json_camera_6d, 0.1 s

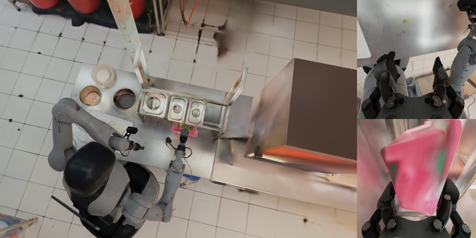R 47 83 1530, 21 -95 22, -1 -23 -97, 89. L -273 187 1438, 31 19 93, 93 13 -33, 73. Camera 1607, 0 -24 -97
{"right": {"position": [0.047, 0.083, 1.530], "rotation": [-0.978, -0.203, 0.053, -0.006, -0.227, -0.974], "gripper": 0.089}, "left": {"position": [-0.273, 0.187, 1.438], "rotation": [0.183, -0.973, 0.141, 0.934, 0.127, -0.335], "gripper": 0.073}}

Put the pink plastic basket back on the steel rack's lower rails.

{"right": {"position": [0.054, 0.044, 1.539], "rotation": [-0.978, -0.204, 0.048, -0.001, -0.223, -0.975], "gripper": 0.048}, "left": {"position": [-0.273, 0.187, 1.438], "rotation": [0.183, -0.973, 0.141, 0.933, 0.127, -0.335], "gripper": 0.074}}
